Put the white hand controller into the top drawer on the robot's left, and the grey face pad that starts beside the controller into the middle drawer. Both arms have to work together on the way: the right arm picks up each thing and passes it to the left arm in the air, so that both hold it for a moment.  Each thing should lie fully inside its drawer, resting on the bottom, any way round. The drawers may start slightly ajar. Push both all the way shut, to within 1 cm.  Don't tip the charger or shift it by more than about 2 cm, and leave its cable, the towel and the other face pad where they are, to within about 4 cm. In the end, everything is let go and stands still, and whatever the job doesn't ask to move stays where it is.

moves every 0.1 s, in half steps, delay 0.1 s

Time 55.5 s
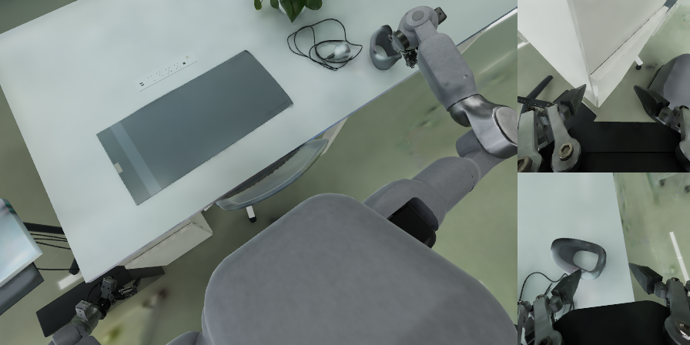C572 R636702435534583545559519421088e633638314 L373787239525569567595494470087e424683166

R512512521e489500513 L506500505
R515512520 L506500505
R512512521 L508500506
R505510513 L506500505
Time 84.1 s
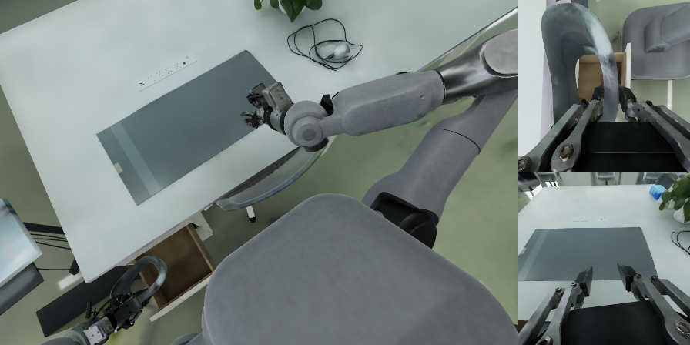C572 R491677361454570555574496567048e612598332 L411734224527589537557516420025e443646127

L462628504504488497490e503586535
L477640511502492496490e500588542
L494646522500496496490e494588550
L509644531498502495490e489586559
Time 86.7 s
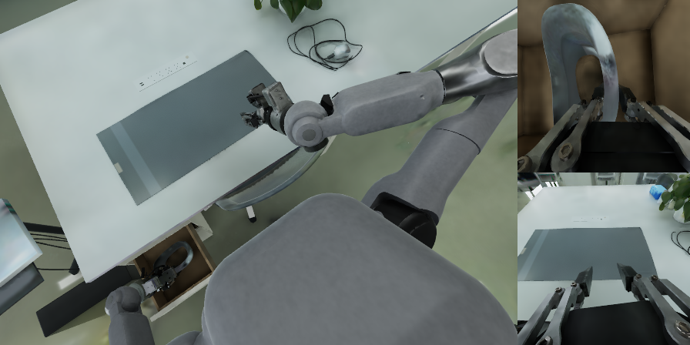C572 R491677361454570555574496567048e612598332 L414806239532589531550512414025e438688159

L500500500500500500513
L500500500500500500505e489492499
L495484493e486484489
L486470487
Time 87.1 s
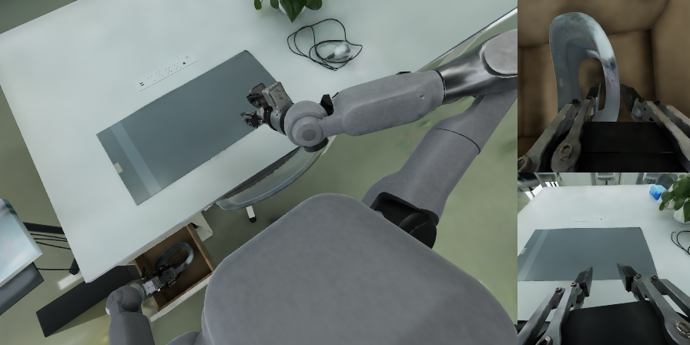C572 R491677361454570555574496567048e612598332 L414806239533589532550513414037e437687158

L482442478501494498512
L480420473500488496512
L481408466501478494520
L489404472503470490514
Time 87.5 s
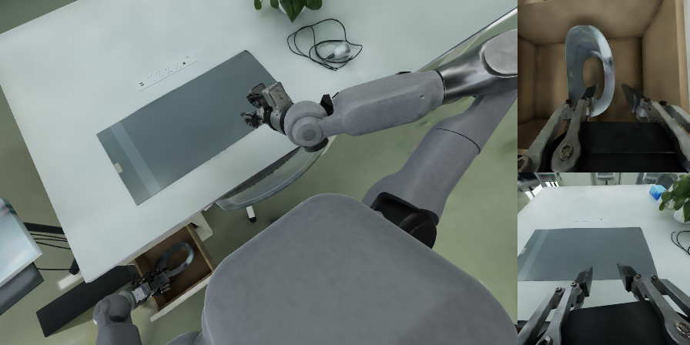C572 R491677361454570555574496567048e612598332 L411794235533588534556511418049e436679151

L500416462501468489514
L503428461503468490508
L517456455502472492509
L523476449502474492506
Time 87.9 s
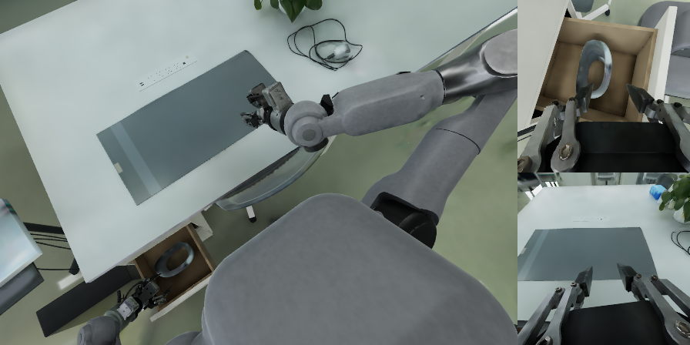C572 R491677361454570555574496567048e612598332 L410778229530585543574508433064e440669139

L532490447502476492508
L531498444500476491505
L533500445500476491507
L531500446502476492505
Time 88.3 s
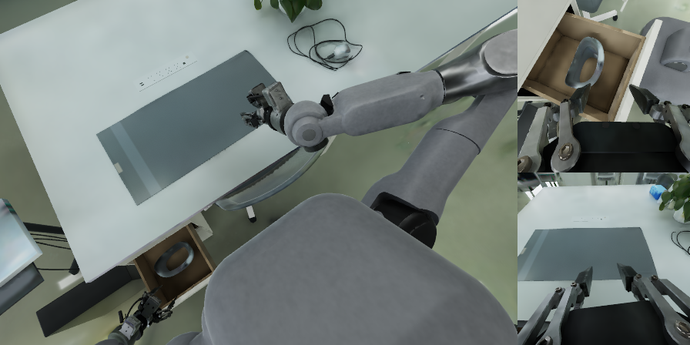C572 R491677361454570555574496567048e612598332 L416776219527583549584505446073e451664131

L531500444502476492508
L531500446502476492506
L531500446502476492508
L531500446502476492506
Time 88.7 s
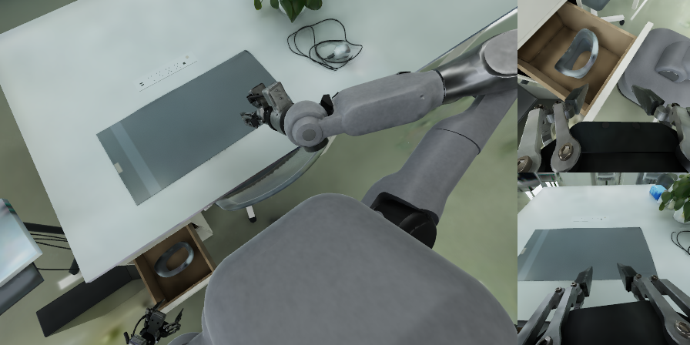C572 R491677361454570555574496567048e612598332 L422776208523581555592500461081e463660126

L528502447502478492506
L527506449499478493500
L516520461500484496500
L511532472500488496500
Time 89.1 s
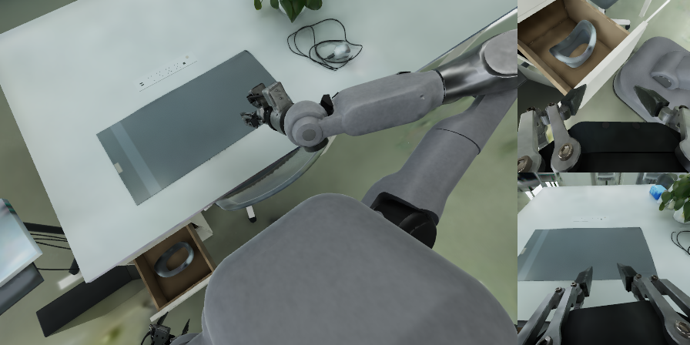C572 R491677361454570555574496567048e612598332 L427777199518579558597496475087e472657124

L496546489501494498500
L492554498
L483550512
L480540519501498498500
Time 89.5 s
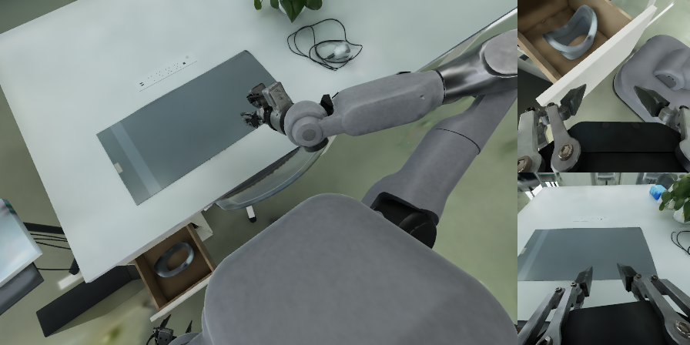C572 R491677361454570555574496567048e612598332 L427786197517579559598495479087e472662126

L472522535503496499500
L470510543504496497500
L466502552505496498500
L457496561508496502500
